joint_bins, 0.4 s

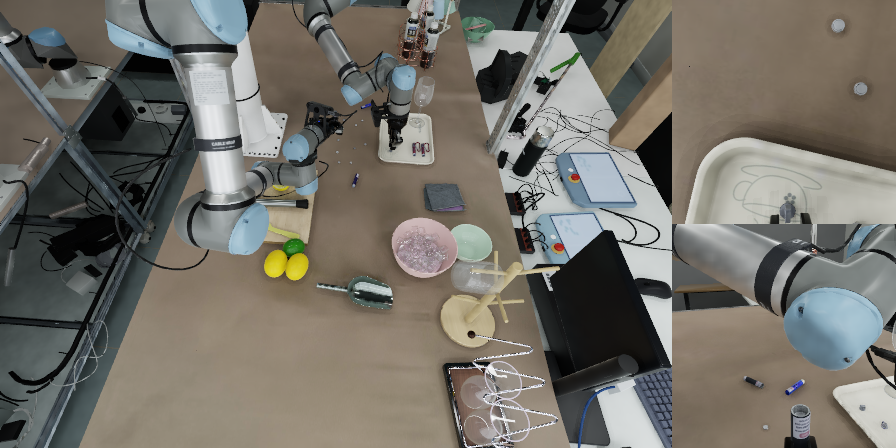R joints 19 -78 93 8 88 14, 348 -100 174, 34 88 -35, 93 -36 0, 12. L joints -35 -164 -39 -109 -113 -256, 578 -66 34, 0 0 -100, -20 98 0, 17. Camera 417 -1132 1011, -3 57 -82, 100 6 0

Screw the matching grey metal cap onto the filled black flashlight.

128 128 128 128 128 128 1 128 128 130 126 128 128 50
